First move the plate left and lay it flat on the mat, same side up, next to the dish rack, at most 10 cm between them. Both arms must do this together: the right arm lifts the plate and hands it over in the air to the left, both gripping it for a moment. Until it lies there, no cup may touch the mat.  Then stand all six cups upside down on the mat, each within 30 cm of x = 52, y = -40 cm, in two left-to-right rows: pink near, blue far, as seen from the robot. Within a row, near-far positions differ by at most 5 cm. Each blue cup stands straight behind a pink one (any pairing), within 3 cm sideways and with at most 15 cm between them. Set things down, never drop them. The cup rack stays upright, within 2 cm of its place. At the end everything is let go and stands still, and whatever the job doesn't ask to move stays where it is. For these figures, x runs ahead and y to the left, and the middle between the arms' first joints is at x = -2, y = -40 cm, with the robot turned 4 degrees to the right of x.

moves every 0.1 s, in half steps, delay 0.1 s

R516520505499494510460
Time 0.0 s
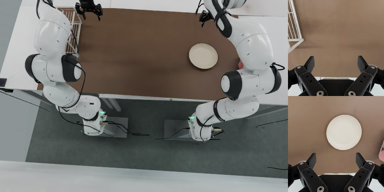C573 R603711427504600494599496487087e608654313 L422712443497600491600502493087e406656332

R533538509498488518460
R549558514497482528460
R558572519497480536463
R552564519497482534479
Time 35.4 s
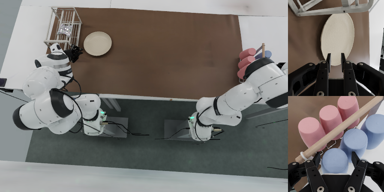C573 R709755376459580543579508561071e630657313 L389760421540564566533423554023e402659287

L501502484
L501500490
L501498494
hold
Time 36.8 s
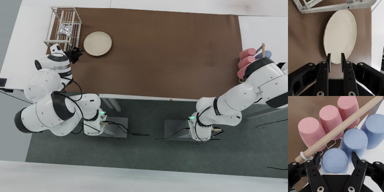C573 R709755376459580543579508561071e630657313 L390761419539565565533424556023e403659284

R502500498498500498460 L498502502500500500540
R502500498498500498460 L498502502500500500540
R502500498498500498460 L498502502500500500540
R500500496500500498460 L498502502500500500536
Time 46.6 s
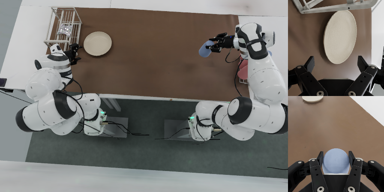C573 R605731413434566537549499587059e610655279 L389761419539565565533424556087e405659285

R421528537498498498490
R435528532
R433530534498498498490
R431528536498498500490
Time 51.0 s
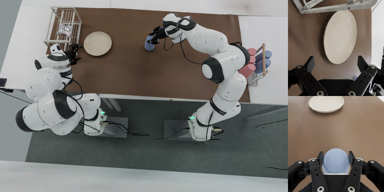C573 R510764447426565515520501598059e593665341 L389761419539565565533424556087e405659285

R489516509
R489512509
R489510509
R489510509
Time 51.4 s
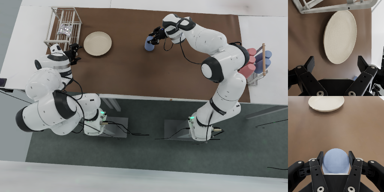C573 R510765447426565514520501598059e593666342 L389761419539565565533424556087e405659285

R489510509
R489510507
R492508505
R496504504
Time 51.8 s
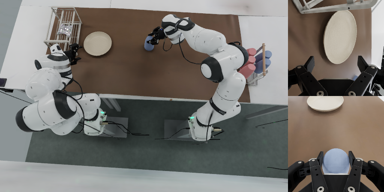C573 R509766448426566516521499598059e592666342 L389761419539565565533424556087e405659285

hold
hold
hold
hold
R502500500500500500514
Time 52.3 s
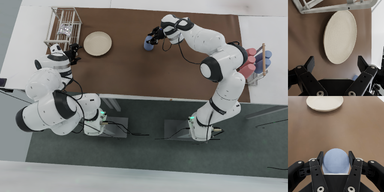C573 R509766449426566516521499598059e592667343 L389761419539565565533424556087e405659285

R502500500500500500511
R502500500500500500511
R502500500500500500505
hold
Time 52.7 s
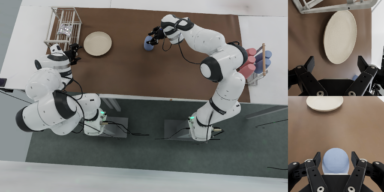C573 R509766449426566516521499598070e592667342 L389761419539565565533424556087e405659285

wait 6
R516474495
R531450491
R555414487
R572386479
R601382465496500498500
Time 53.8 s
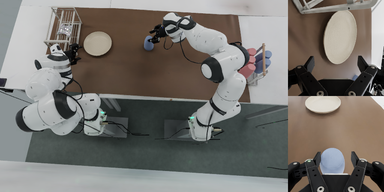C573 R512761451426564518522497598070e593665340 L389761419539565565533424556087e405659285

R624392448494502497500
R627424436494506497500
R620452431494508497500
R612472427494508497500
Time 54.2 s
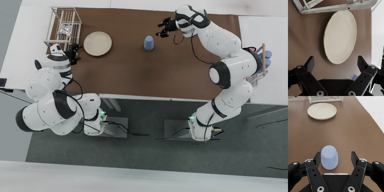C573 R527744450425562522524496597070e599659330 L389761419539565565533424556087e405659285

R579488437493504495500
R577488439494504497500
R581486440496504498500
R593484439496506498500
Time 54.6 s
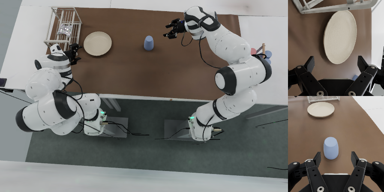C573 R539741445426562525529497596070e603655321 L389761419539565565533424556087e405659285

R577484445
R579482443498504498500
R581480440500504500500
R591480437500506500500
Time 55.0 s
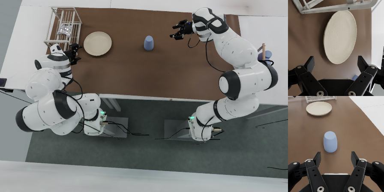C573 R550739442426561528534497594070e606654314 L389761419539565565533424556087e405659285

R573484443
R575482441498504500500
R579482439498504500500
R589482438498506500500
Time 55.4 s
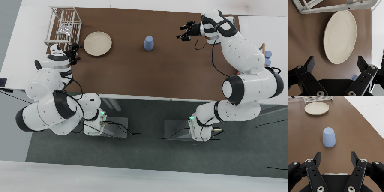C573 R561736438427560532538497593070e608653307 L389761419539565565533424556087e405659285

R573486443
R575486439498502498500
R579486437498502496500
R588486434496504496500
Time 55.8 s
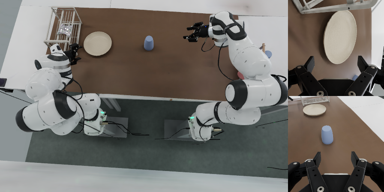C573 R572733435427558536542496591070e610652300 L389761419539565565533424556087e405659285

R573490439496504496500
R575488439496504496500
R577488437496504496500
R586488434496504496500
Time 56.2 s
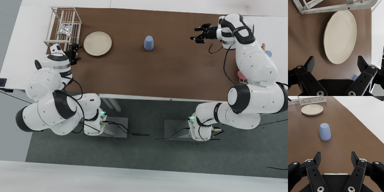C573 R584731431428557540546496589070e611653294 L389761419539565565533424556087e405659285

R569490439
R571490437496504498500
R573490437496506498500
R582490434496506498500
